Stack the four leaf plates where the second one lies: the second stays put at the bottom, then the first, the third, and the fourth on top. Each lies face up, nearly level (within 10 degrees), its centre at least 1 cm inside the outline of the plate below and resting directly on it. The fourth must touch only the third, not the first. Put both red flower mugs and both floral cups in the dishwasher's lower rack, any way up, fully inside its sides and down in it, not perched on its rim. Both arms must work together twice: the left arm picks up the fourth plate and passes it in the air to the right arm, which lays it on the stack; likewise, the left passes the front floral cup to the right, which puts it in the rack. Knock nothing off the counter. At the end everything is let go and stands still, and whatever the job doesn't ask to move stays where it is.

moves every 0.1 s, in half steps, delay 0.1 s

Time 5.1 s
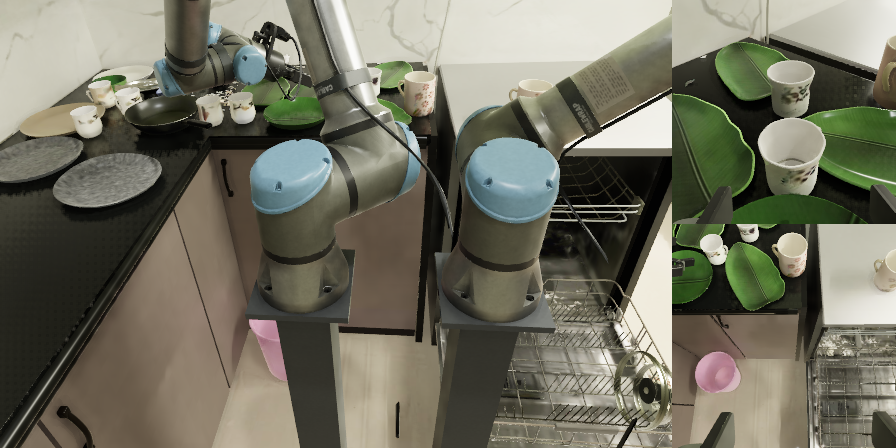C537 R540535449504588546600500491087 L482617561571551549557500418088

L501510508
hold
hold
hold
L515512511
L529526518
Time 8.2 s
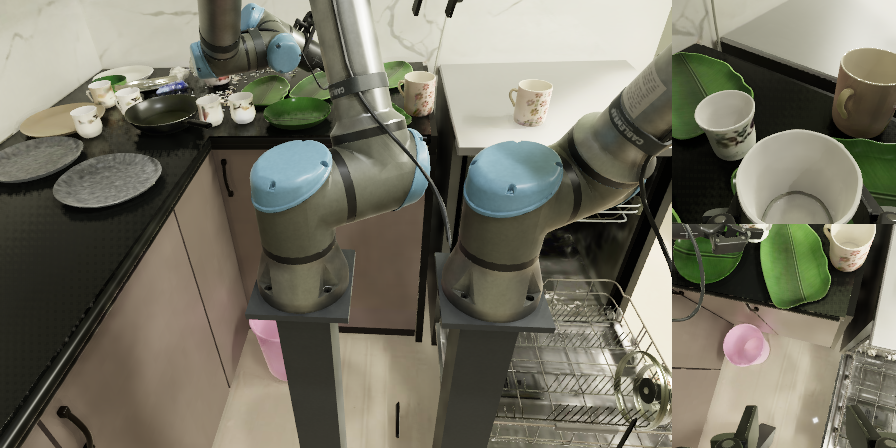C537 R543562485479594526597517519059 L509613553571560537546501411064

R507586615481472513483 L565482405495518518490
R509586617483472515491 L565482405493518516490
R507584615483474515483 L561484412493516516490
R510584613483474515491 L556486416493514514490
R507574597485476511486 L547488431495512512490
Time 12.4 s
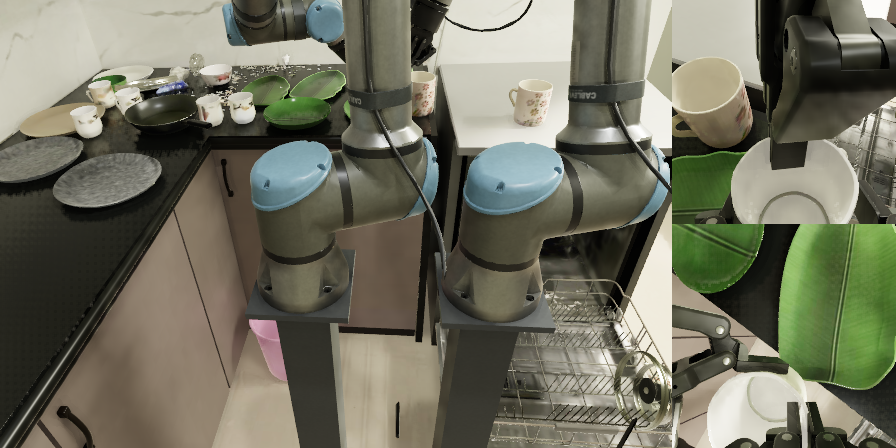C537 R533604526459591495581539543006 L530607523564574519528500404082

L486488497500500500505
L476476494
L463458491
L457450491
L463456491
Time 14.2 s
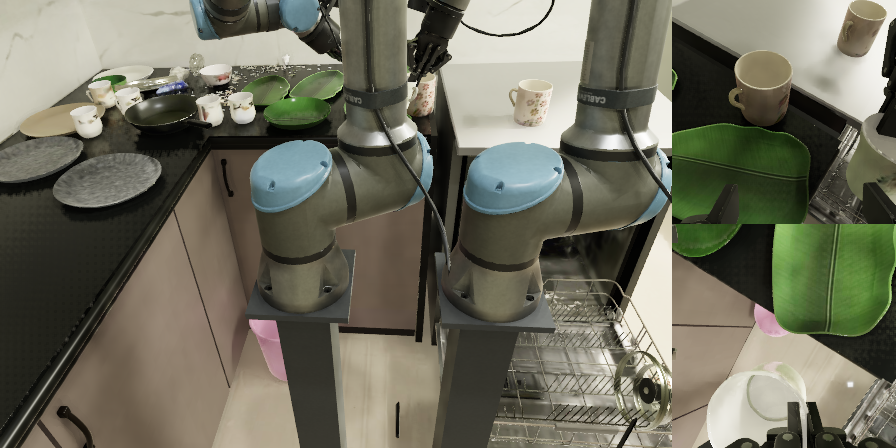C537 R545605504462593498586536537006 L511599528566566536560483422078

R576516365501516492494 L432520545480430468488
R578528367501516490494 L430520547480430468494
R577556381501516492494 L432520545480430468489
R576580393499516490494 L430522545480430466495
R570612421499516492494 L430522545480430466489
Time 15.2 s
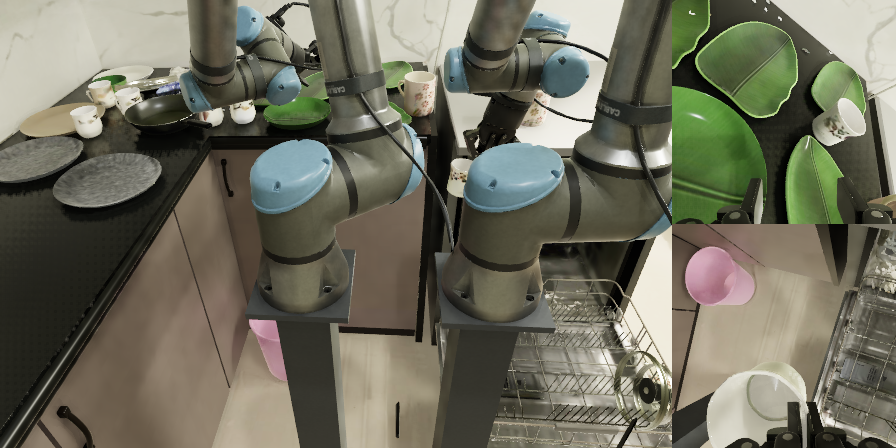C537 R573645470475597505596524516006 L480607548532558575574436519052

R547654483499514492494 L430520545480430468489
R547654483499514492494 L430520545480430468495
R548654481499514492494 L431522543480430468489
R548652481499514492494 L431522543480430468494
R547652483499514492494 L431522543480430468489
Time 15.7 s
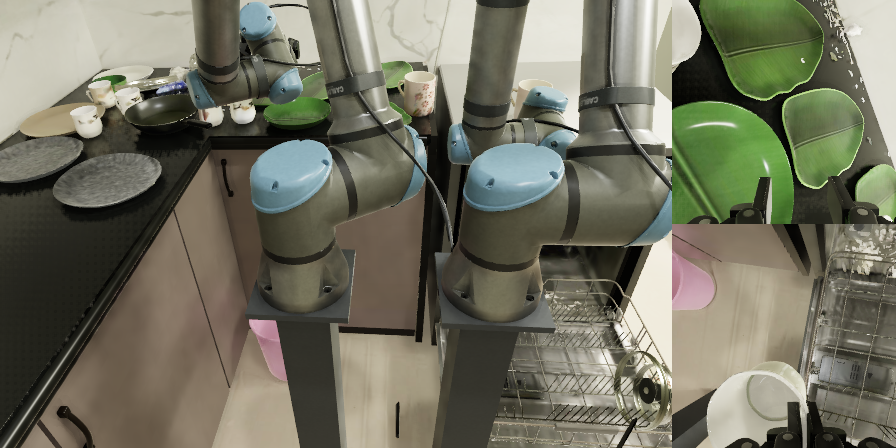C537 R585683466483598508598517504006 L462612559502567574528428564035

R545654485501514492494 L431522543480430468494
R545654483501514492494 L439530540482438473491
R547654483501514492494 L445536538484444475500
R543654485498512494494 L464554531489464483495
R539656487498512494494 L476566526495478490500
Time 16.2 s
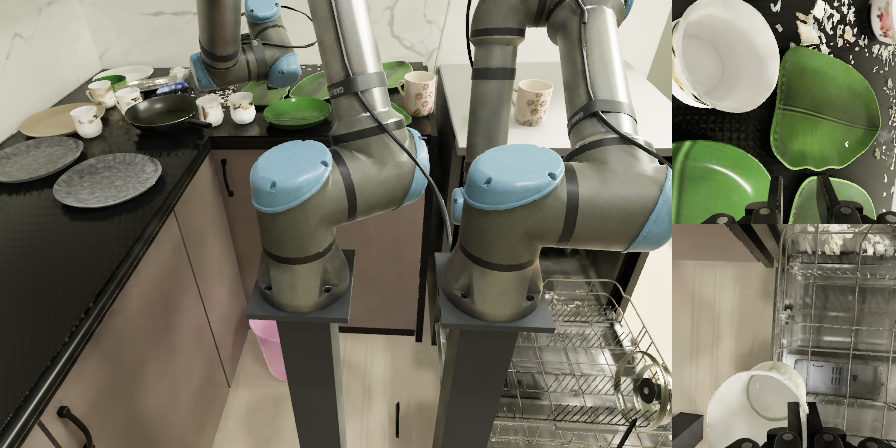C537 R594715463489599509599512495006 L450619567486576563485435575026

R531656488498508496494 L491566515498494498500
R525658488500508496494 L495552512
R515640493 L500528506
R506624494 L500512504
R502586496
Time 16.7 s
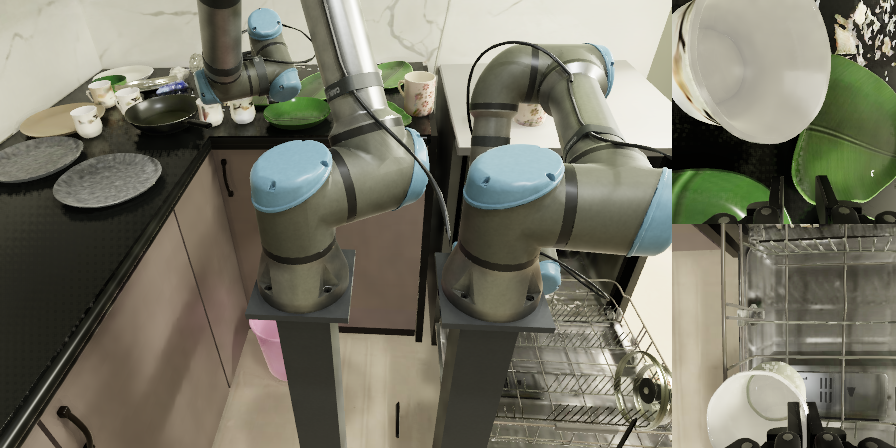C537 R599747462492599510599509490006 L449629570485577562482436575024

R502562496
R502530496
R500514498
R500504496
hold
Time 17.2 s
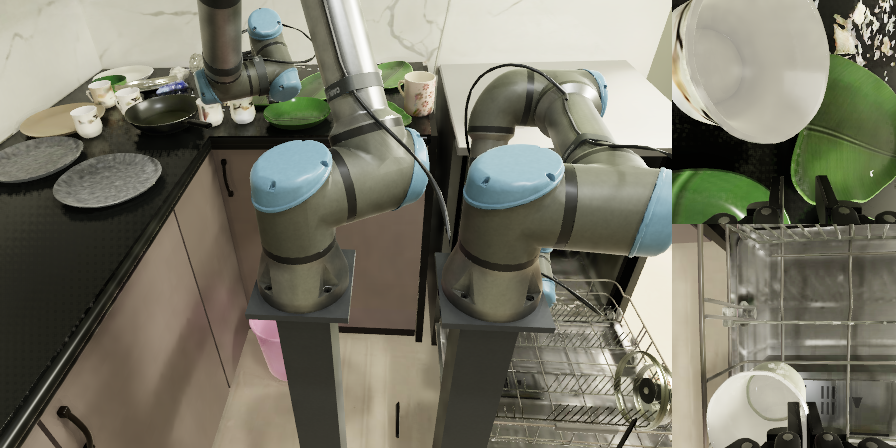C537 R599755462492599510599509490006 L449629570485577562482436575024

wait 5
R496518498
R492536495
R492570495
R494590498
R498592498
R498578498
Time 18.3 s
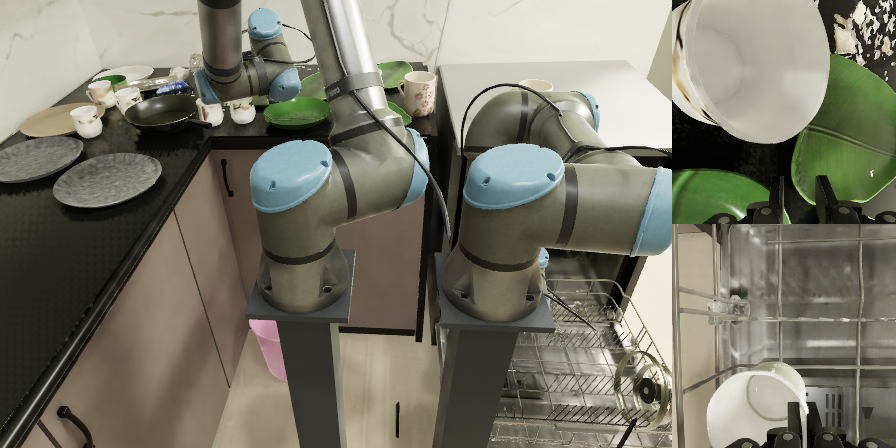C537 R598770461492599510599509490006 L449629570485577562482436575024

R500552500
R498538500
R498524498
R498524498
R500514500
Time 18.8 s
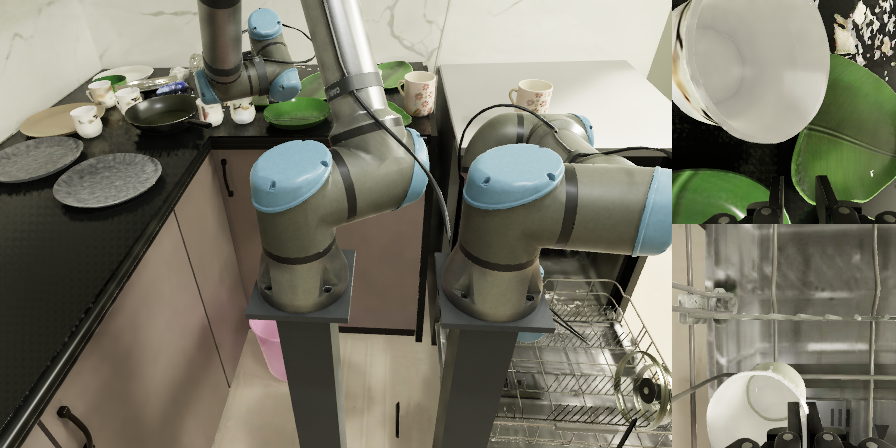C537 R598779461492599510599509490006 L449629570485577562482436575024

R500506500
hold
hold
hold
R500500500500500498520
R500500500500500498520
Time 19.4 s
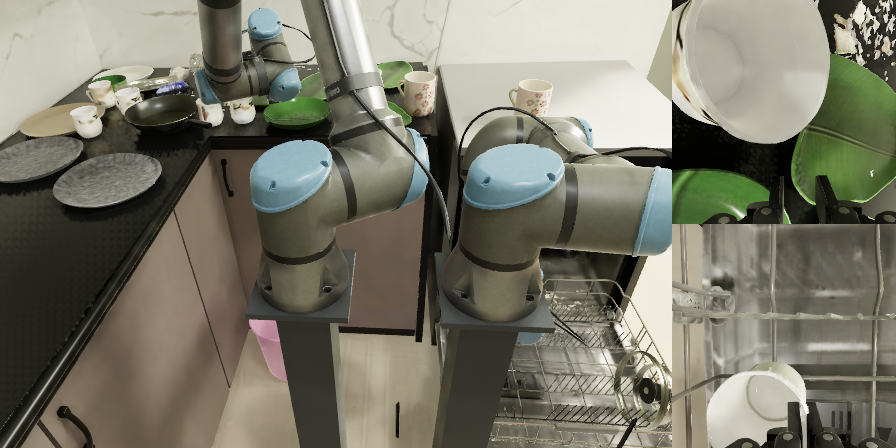C537 R598780461492599510599509490006 L449629570485577562482436575024

R500500500500500500520
R498500498498500500509
hold
hold
R502500504
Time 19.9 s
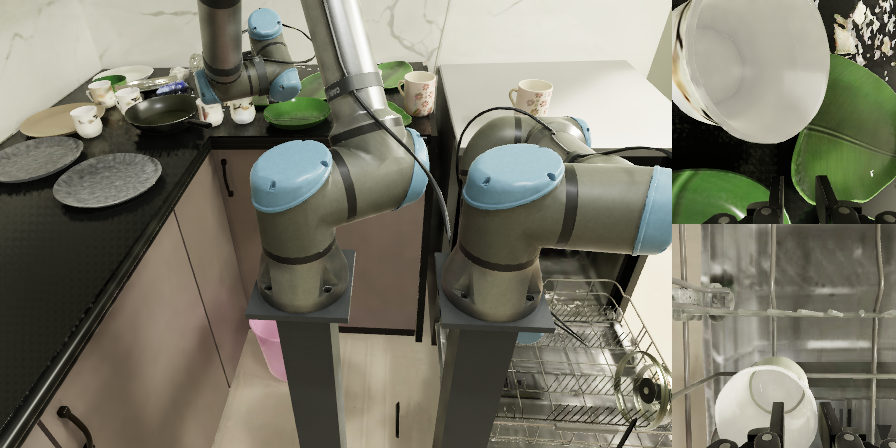C537 R598780460493599509599508490026 L449629570485577562482436575024

hold
R502476500 L502482502
R504454496 L504462506
R508408495 L499440516502510500500
R512384497 L492430521504520498500
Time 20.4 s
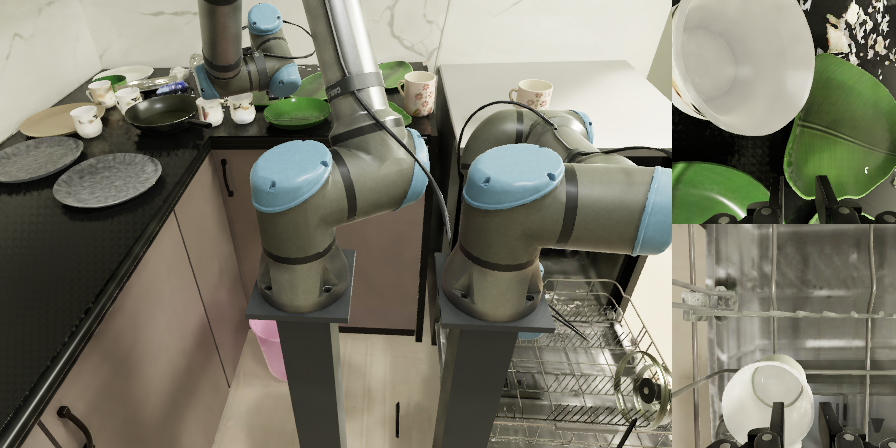C537 R598773460493599509599508490026 L450624571486577562483436575024

R514356501502502500500 L482436525504536498500
R516352505 L476442524506542498500
R518346507502500498500 L468466526508554499500
R517348509 L464482523508558499500
R518348507502500496500 L460496523508562499500
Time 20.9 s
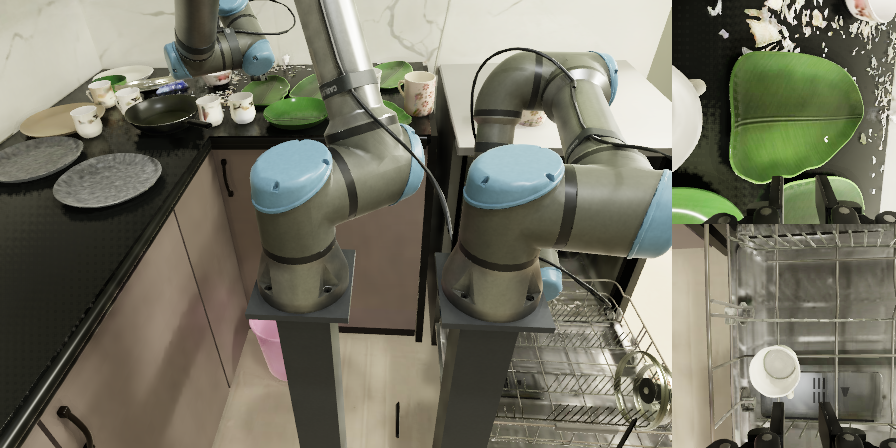C537 R602739461493599510599508490026 L444614576511574567510432573024

R518348507 L462498521508562499500
R518348505 L460498521508562497500
R518348507 L462498519508562497500
R518348507502500498500 L460500521506562496500
R518348507 L460498521508562499500
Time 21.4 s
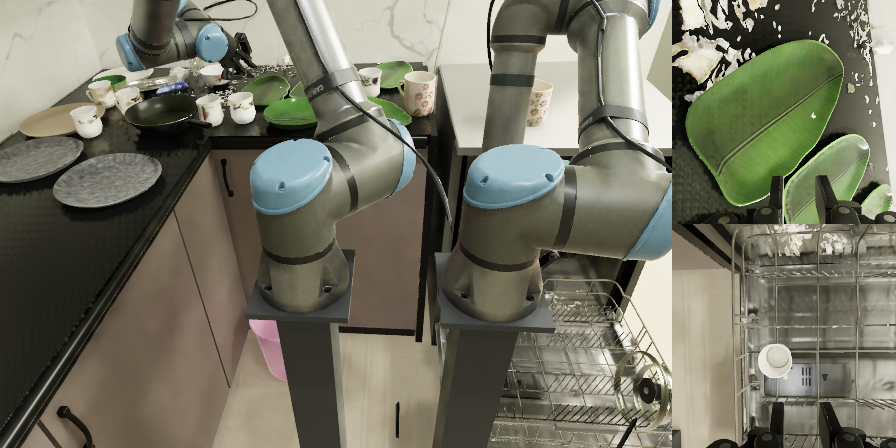C537 R606704463495599511599507490026 L436614581544569557541428556024

R518348507 L460498521508562499500
R518348507502500498500 L460498519508562499500
R518348507 L460500519508562497500
R518348507502500496500 L461502517508560497500
R518348507 L463510515508554499500
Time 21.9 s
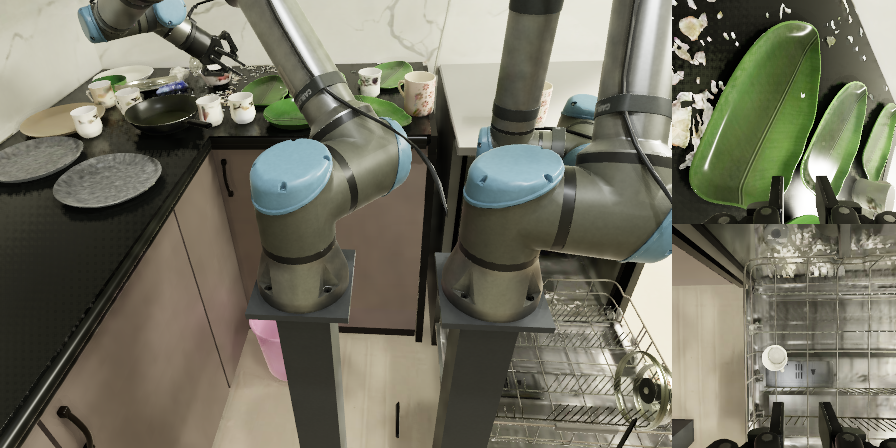C537 R610669464496599513599505490026 L427613586568565532560424525024

R518348507 L465518513506548498500
R518348507502500498500 L473536508504534498500
R517346509 L479544506502526498500
R519348513502500496500 L486554501502514500500
R521348518 L488554501500510500500
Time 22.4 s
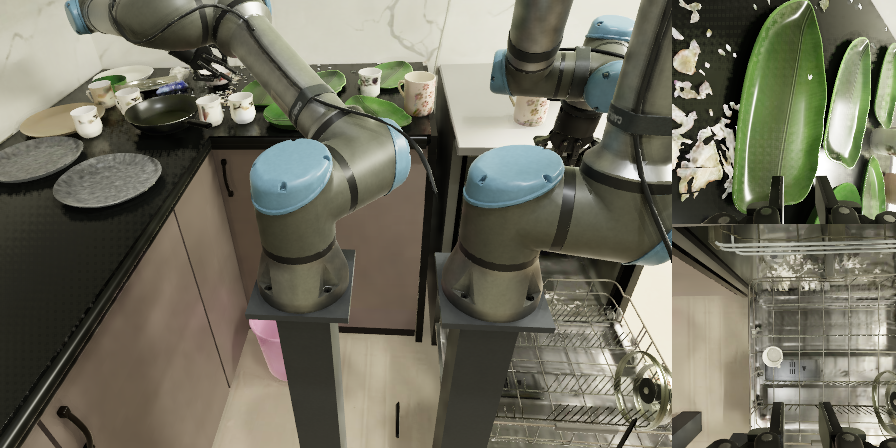C537 R614634466498599514599504490026 L421621588575564515564423506024

R523358540 L492548499
R528366560502500498500 L492540499
R533396597 L496522498
R535420617502500496500 L496510498
R536460639
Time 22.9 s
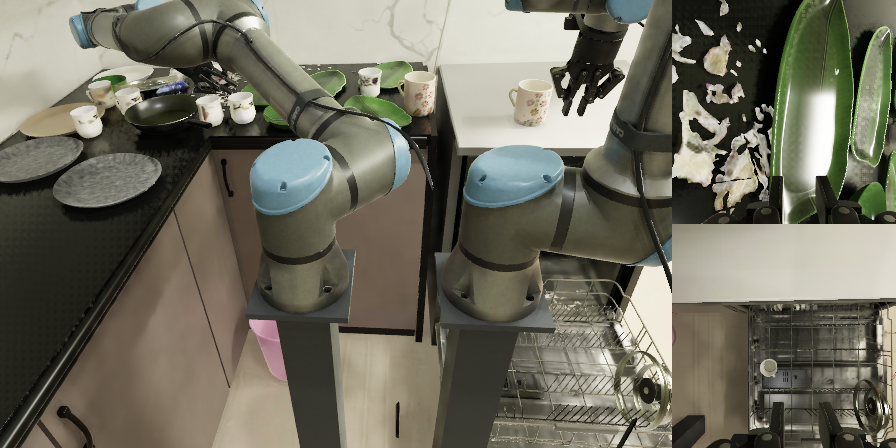C537 R620606482499599516599502490026 L420628588576564513564423505024

R533482645502502496500
R533502649
R531506649
R528508630
R524508614500500498500
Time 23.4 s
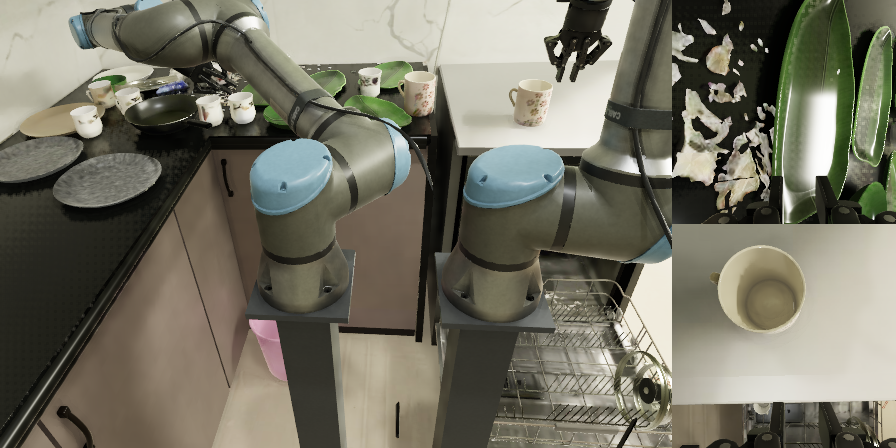C537 R628604516501599517599501489026 L420628588576564513564423505024

R516508577
R510506557
R504506524
R501504512
R498504500
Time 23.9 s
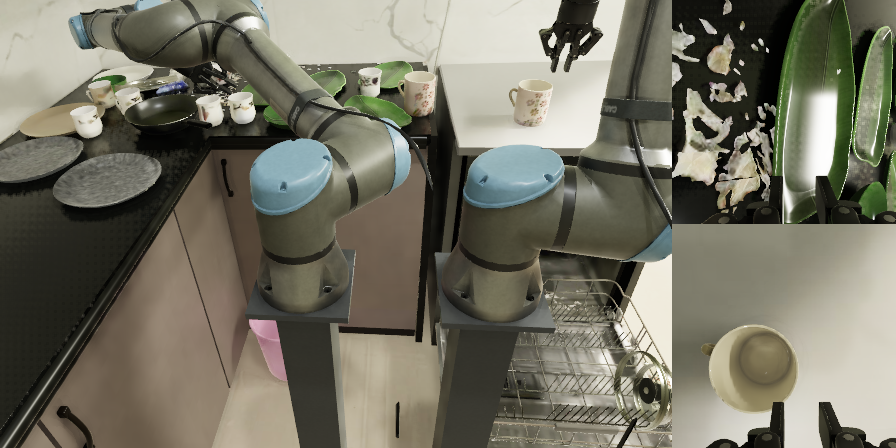C537 R630605527502598517599500489026 L420628588576564513564423505024

hold
R500504500
hold
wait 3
R501518512
R500534524
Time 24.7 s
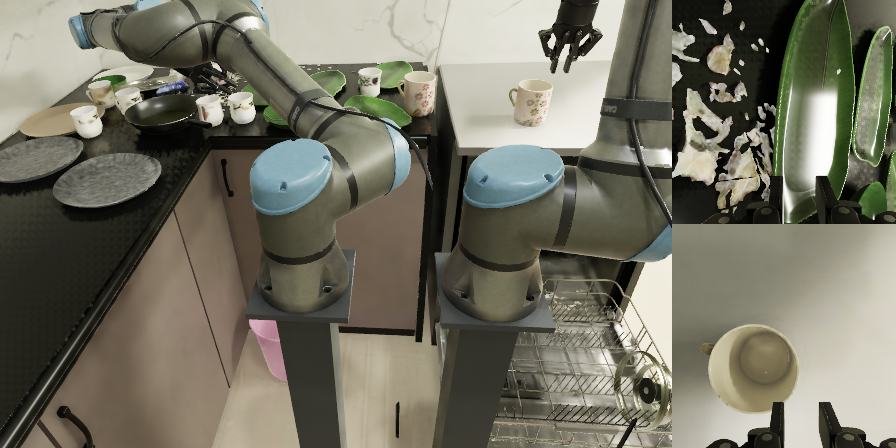C537 R630607528502599517599500489026 L420628588576564513564423505024

R502548532
R502550530
R502550522
R501546516
R499540510
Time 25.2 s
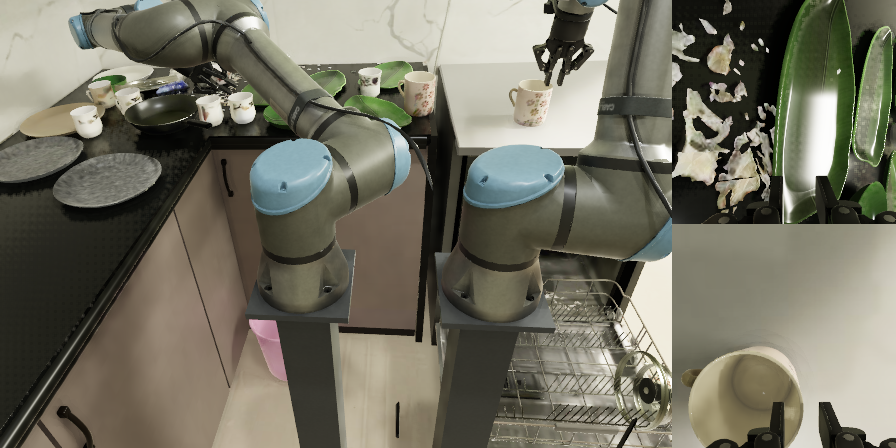C537 R631617533502599517599500489026 L420628588576564513564423505024

R499538508
R500522504
R500510502
R498500500500500500474
R498500500500500500474
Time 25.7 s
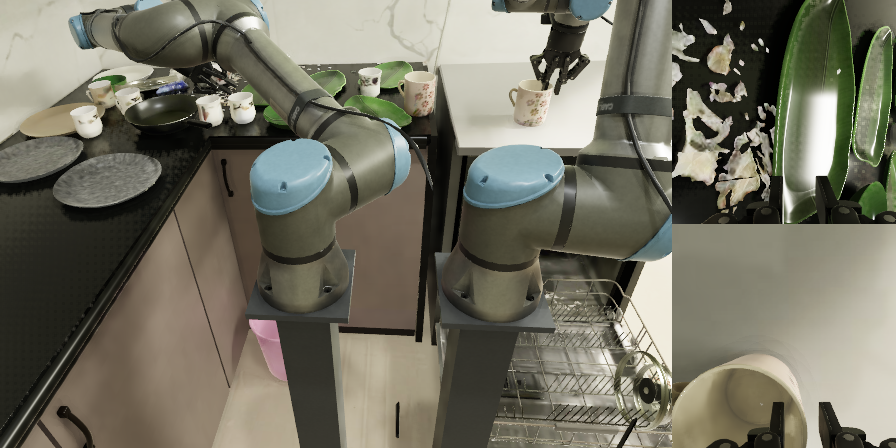C537 R631621534502599517599500489025 L420628588576564513564423505024

R498500500500500500475
R500500500500500500490
hold
hold
R500476498
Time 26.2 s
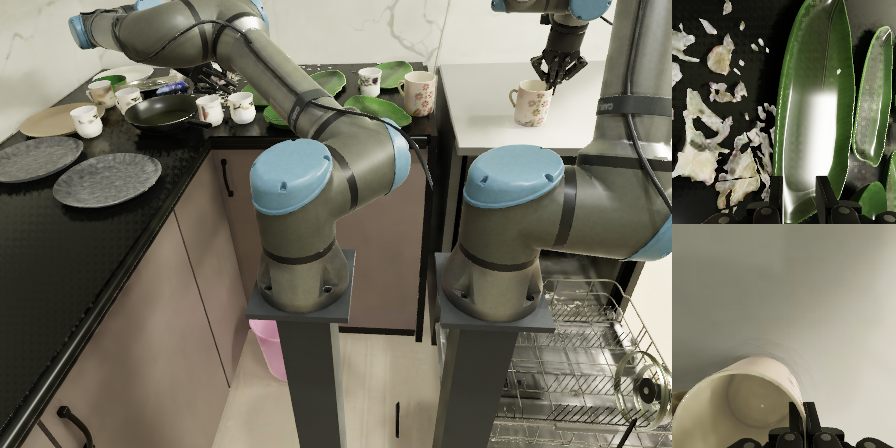C537 R631622534502599517599500489004 L420628588576564513564423505024

R500454496
R498420474
R496402450502502500496
R491428401502504500496
R488466371502508500496
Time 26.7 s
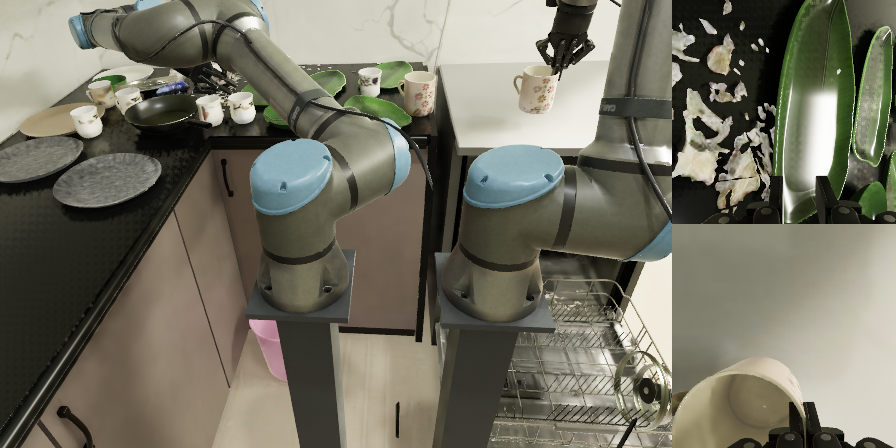C537 R629607522502599517599500487004 L420628588576564513564423505024

R485496348500508500496
R485494350500510500496
R485498350500508500496
R485502350502510500496
R487526357502510500496
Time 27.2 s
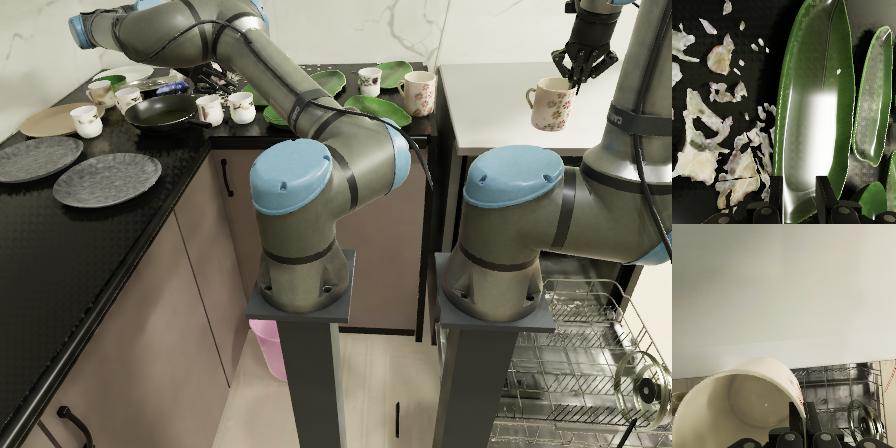C537 R626607490503599516598500481004 L420628588576564513564423505024

R486548363502510500496
R490588389500510500496
R491610409500510498496
R496636446500510500496
R497644464500510500496
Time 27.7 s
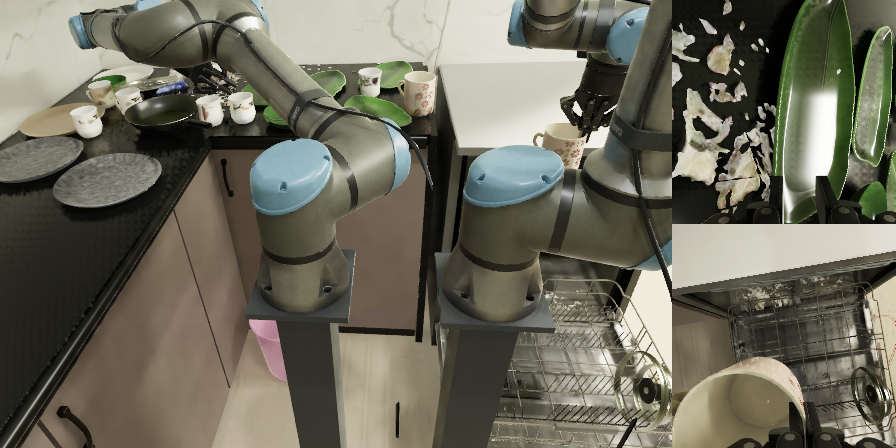C537 R623627466505598517596500473004 L420628588576564513564423505024

R499652482500510500496
R499652484500508500496
R499652486500508500496
R499652484500508500496
R499652484500510500496
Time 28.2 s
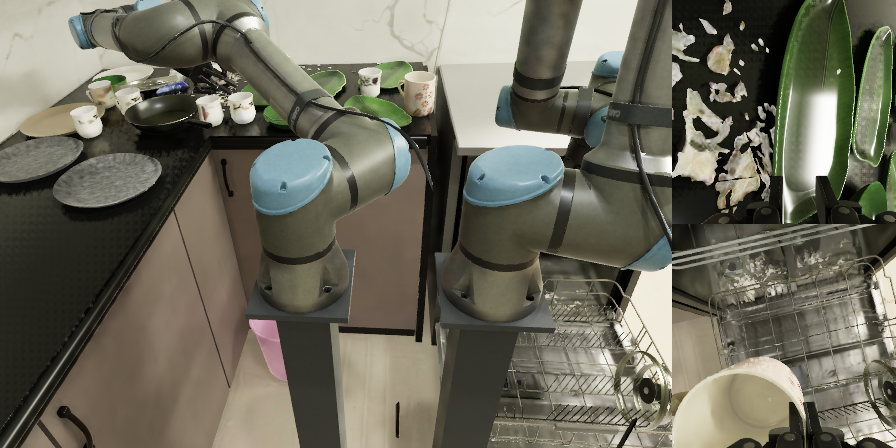C537 R623662462506598517594500467004 L420628588576564513564423505024

R499652486500508500496
R499652486500508500496
R501652486500508500496
R499652486500508500496
R501652486500508500496
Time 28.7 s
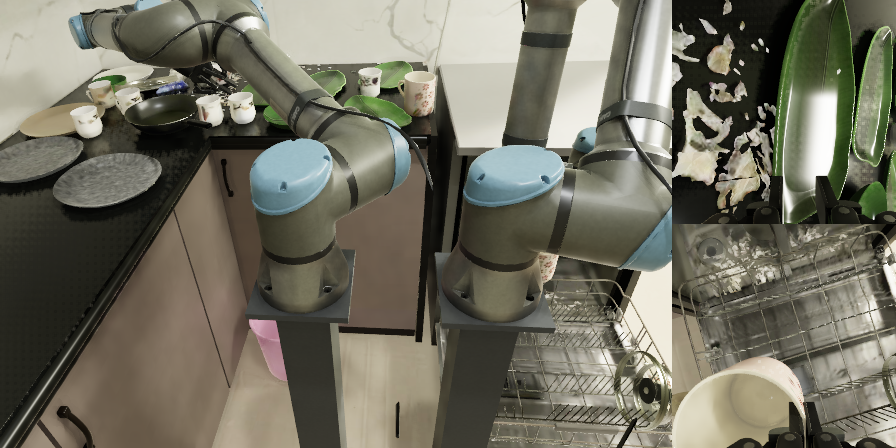C537 R623697459507598516592500461004 L420628588576564513564423505024

R499652488500508500496
R501654490500508500495
R501652490
R501650492
R500632496
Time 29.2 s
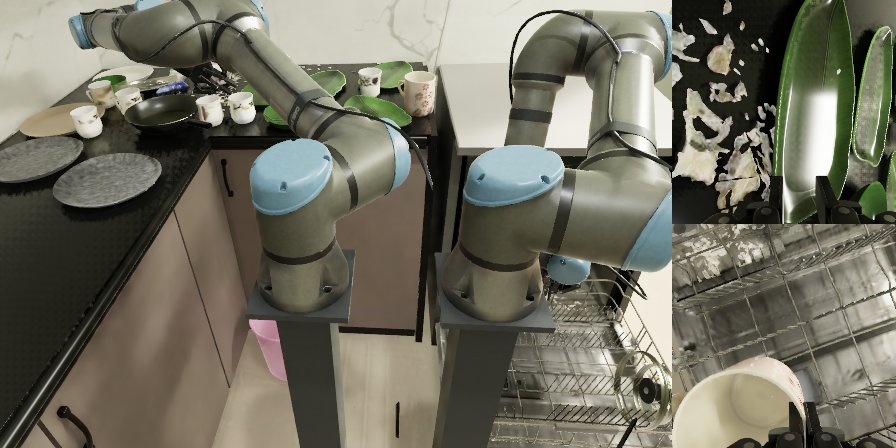C537 R623731457508598516590500456004 L420628588576564513564423505024

R500616498
R500580500
R500558500
R500526500
R500512500
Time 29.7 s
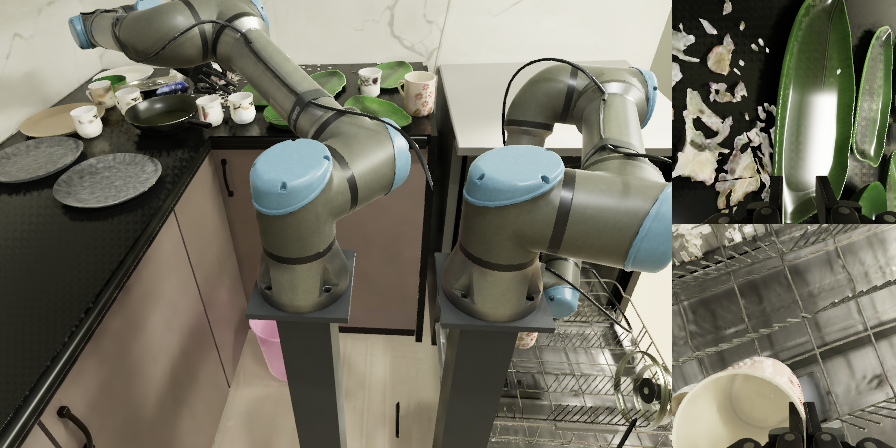C537 R623749456508598516590500456004 L420628588576564513564423505024

hold
hold
R502518502500502500495
R502536506
R502568506
R500588504
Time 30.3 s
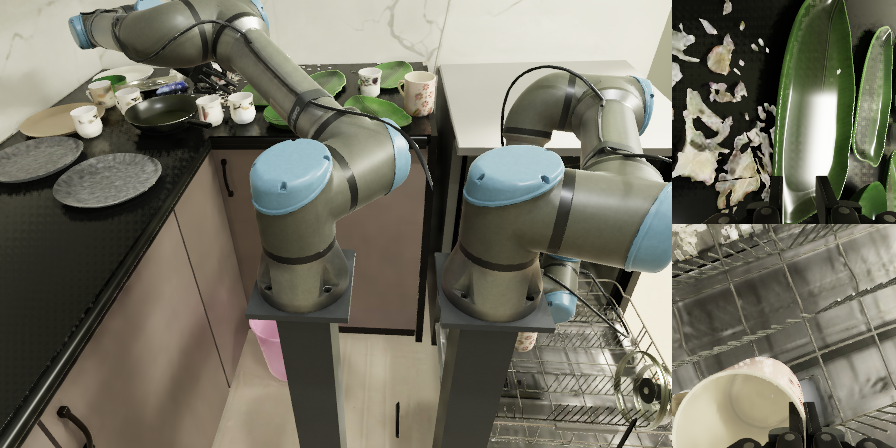C537 R623755457508598516590500456004 L420628588576564513564423505024

R500588500
R500574500
R500550500
R500538500
R500526500
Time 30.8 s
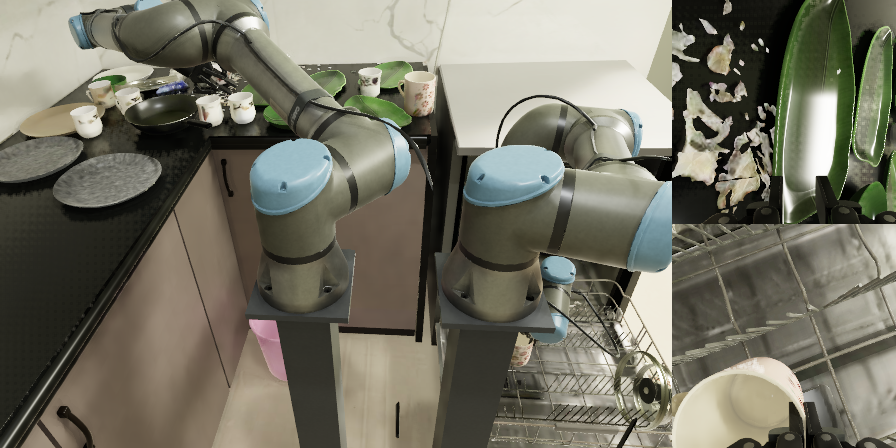C537 R623770457508598516590500456004 L420628588576564513564423505024

R500524500
R500514500
R500506500
hold
hold
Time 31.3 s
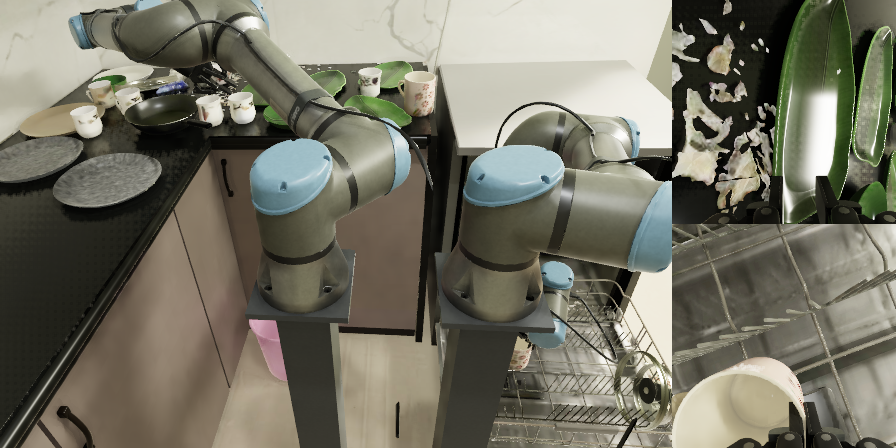C537 R623773457508598516590500456004 L420628588576564513564423505024

R500500500500500500521
R500500500500500500521
R500500500500500500521
R500500500500500500511
hold
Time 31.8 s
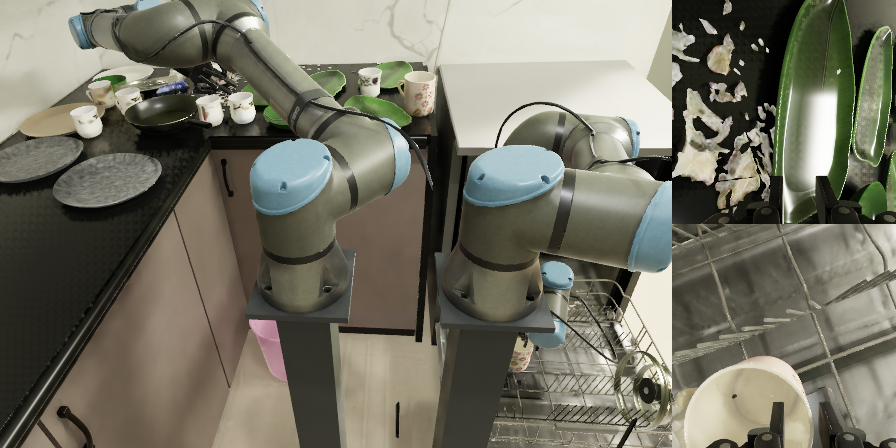C537 R623773457508598516590500456025 L420628588576564513564423505024

hold
R498476496
R496452494
R484404495
R476376500
R459354509500496500500
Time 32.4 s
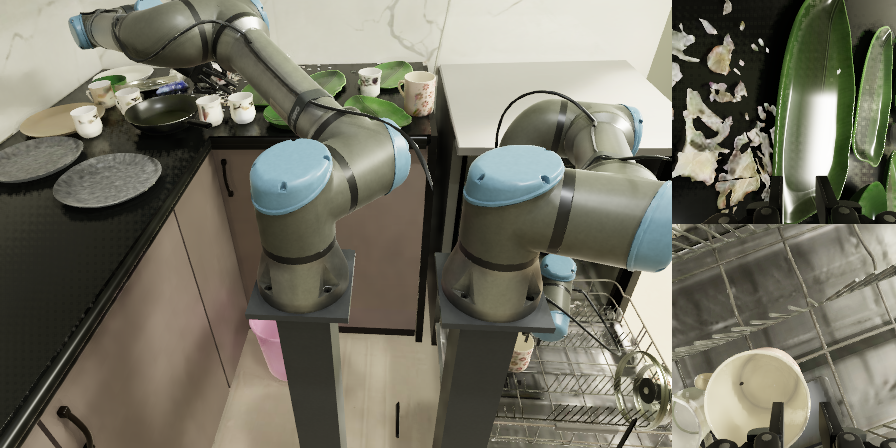C537 R620759455508598515590500456026 L420628588576564513564423505024

R452352519
R444350524500494500500
R444350524502494500500
R444350522502492500500
R444350522502494500500
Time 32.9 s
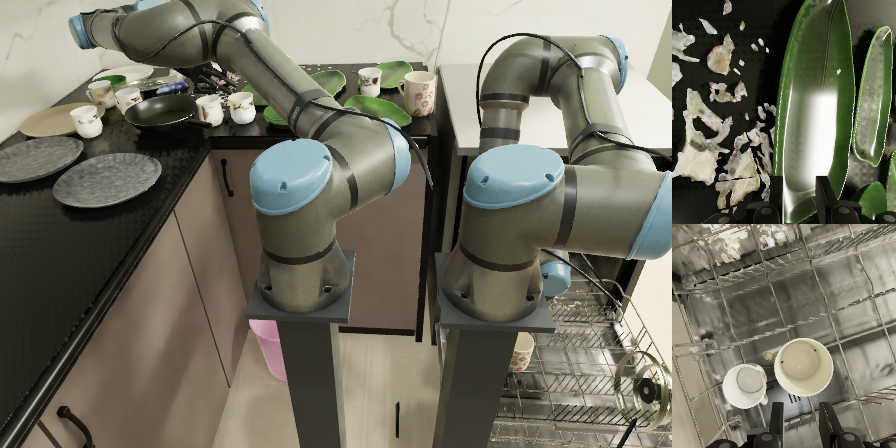C537 R608726459507599516592500460026 L420628588576564513564423505024

R444350522500494500500
R442350520
R442350520500494500500
R442350520502494500500
R444350522502494500500
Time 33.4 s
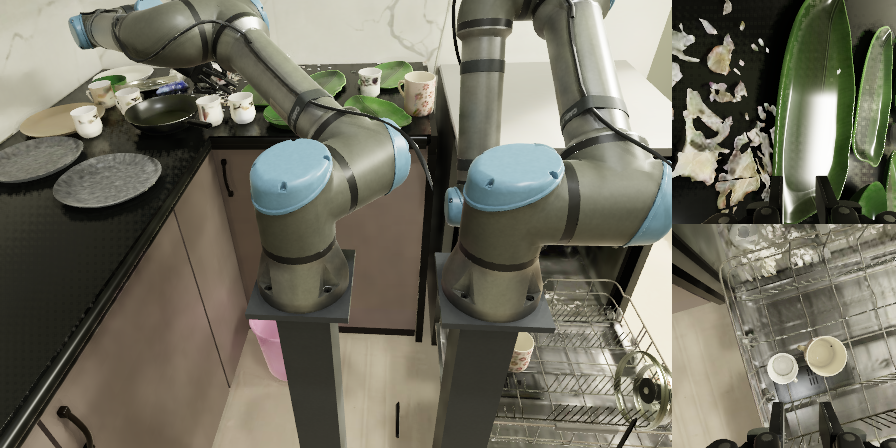C537 R595692463506599516593500464026 L420628588576564513564423505024

R442350520500494500500
R442350520
R442350520500494500500
R444350520502494500500
R442350520502492500500
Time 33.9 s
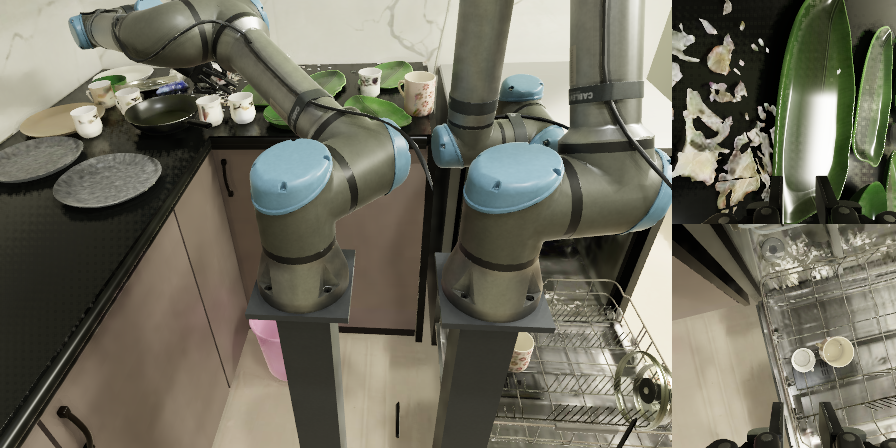C537 R582658468505599516595500468026 L420628588576564513564423505024

R442350522502494500500
R442350522502494500500
R439354534
R437358543502494500500
R434378573500494500500
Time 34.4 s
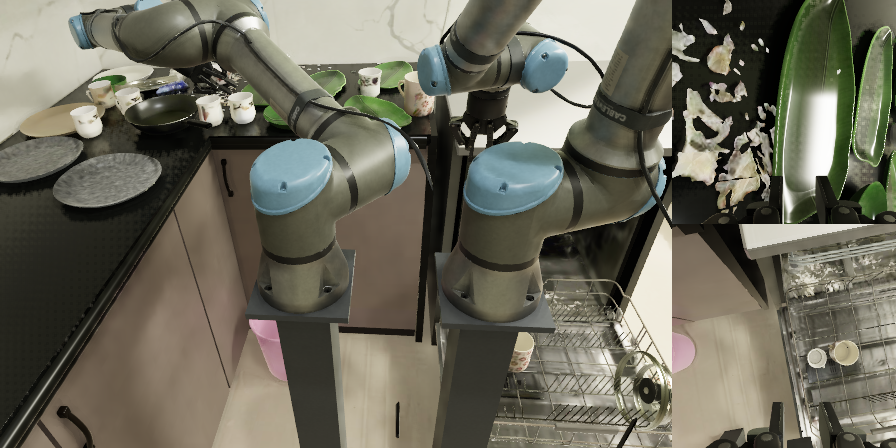C537 R568625474505599516596500473026 L420628588576564513564423505024

R435394593500492500500
R437428622500492500500
R440450634500492500500
R445480646500494500500
R449494649500494500500
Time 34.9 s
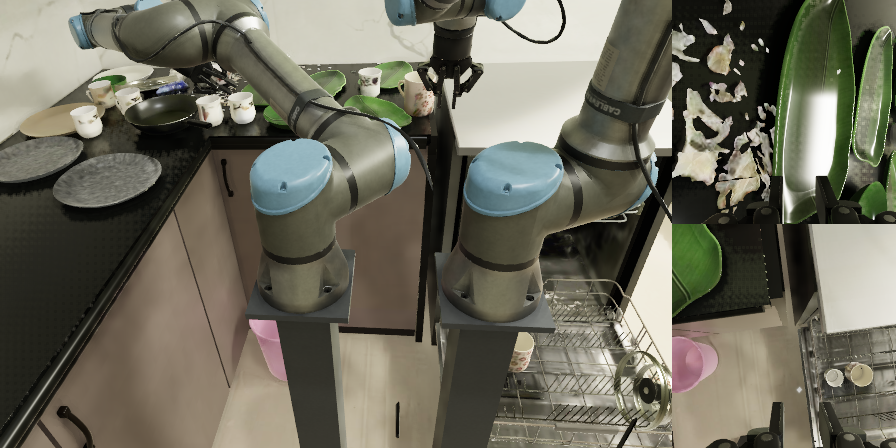C537 R554608501504599517598500478026 L420628588576564513564423505024

R453504651
R452504653500494500500
R454504653500494500500
R453504651500492500500
R455504651
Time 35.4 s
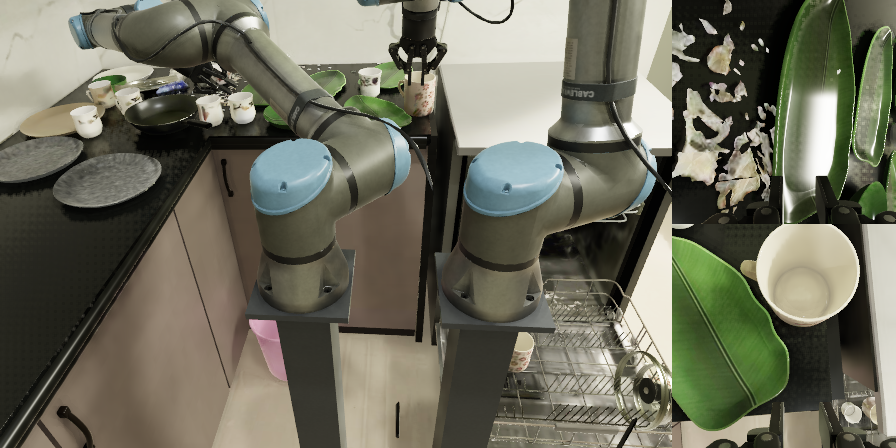C537 R543609536503598517599500483026 L420628588576564513564423505024

R455504651500494500500
R455504651
R455504649500494500500
R460504633500494500500
R465504618
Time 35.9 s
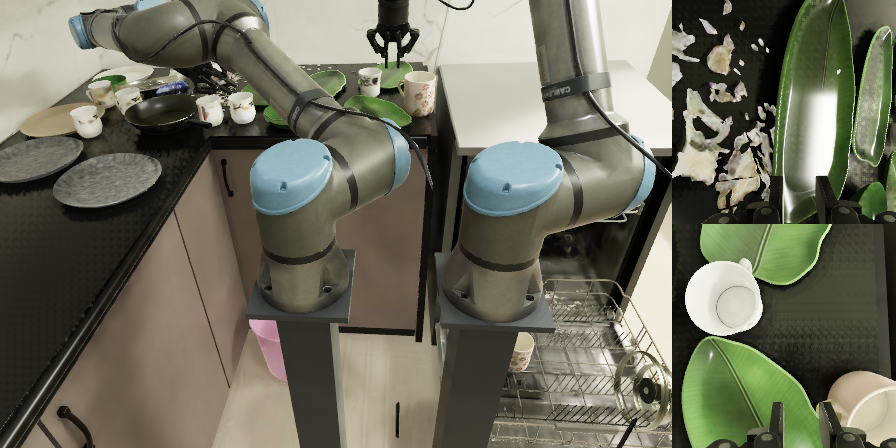C537 R532610570502598518599500487026 L420628588576564513564423505024

R476504580
R482504559
R492502525
R497500512
R502500498
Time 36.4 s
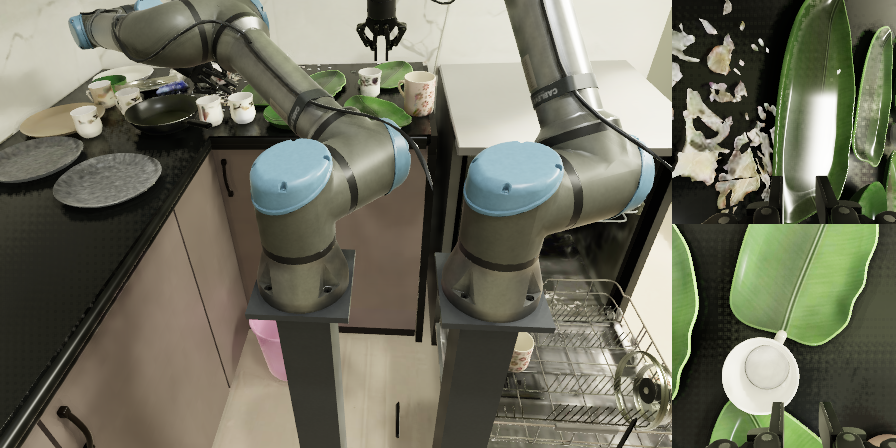C537 R529610582502598518599500488026 L420628588576564513564423505024

hold
R501516510
R498530522
R498546528
R498548522500498500500
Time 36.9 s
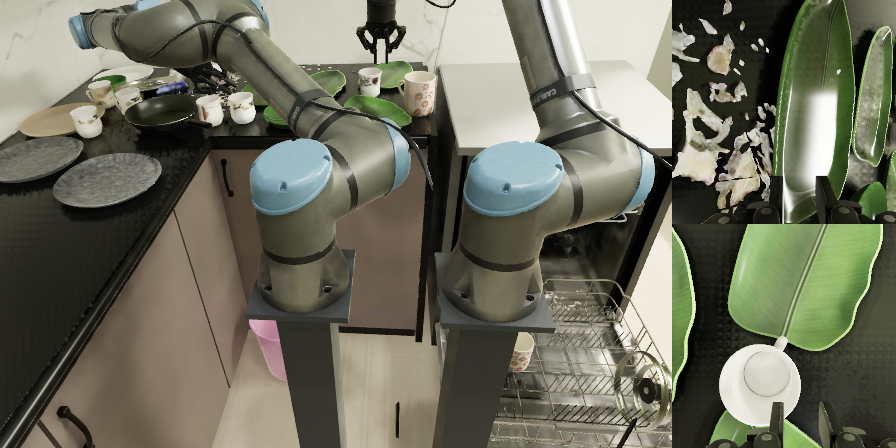C537 R528615585502598517599500488026 L420628588576564513564423505024

R501548516
R501546512
R503540508
R504536506
R502522502
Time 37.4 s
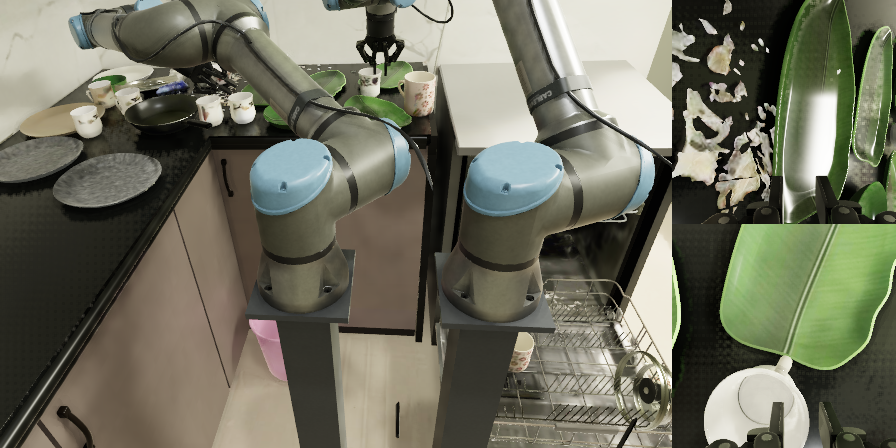C537 R528624588502598518599500489026 L420628588576564513564423505024

R500512500
R500504500498500500474
R500502500498500500474
R500502500500500500474
R502500500500500500490
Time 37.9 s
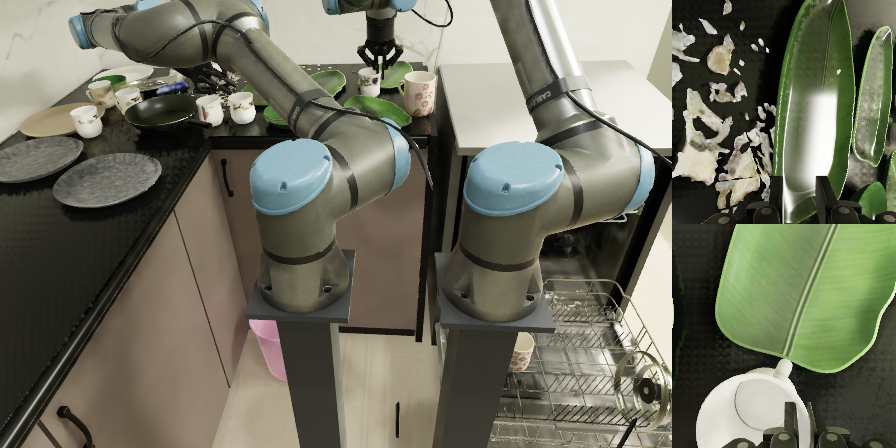C537 R528626588502599517599500489007 L420628588576564513564423505024

R502500500500500500493
R502500500498500500493
R500500500500500500493
hold
hold
